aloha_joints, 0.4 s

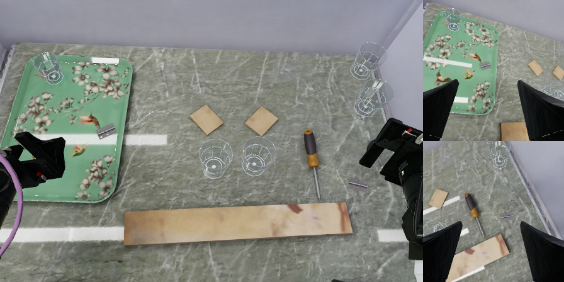R joints -14 50 60 -38 6 7, 270 -382 275, 83 -30 -48, -37 -93 -6, 86. L joints -1 36 43 -20 2 -18, 273 286 274, 97 -4 -24, 4 -95 31, 86. Camera -5 3 856, 45 -5 -89, -1 -100 6
[-0.023, 0.632, 0.747, -0.351, 0.030, -0.320, 1.00, -0.237, 0.872, 1.042, -0.666, 0.111, 0.130, 1.00]

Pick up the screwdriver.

[-0.044, 0.844, 0.856, -0.403, 0.138, -0.467, 1.00, -0.209, 1.049, 1.074, -0.725, 0.041, 0.091, 0.93]
